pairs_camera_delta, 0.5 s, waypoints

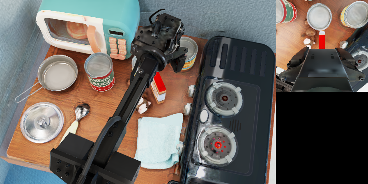R 48 -46 714, -1 39 92, 94 -31 14, 51. Camera 773, 0 -40 -92

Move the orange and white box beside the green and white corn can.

done
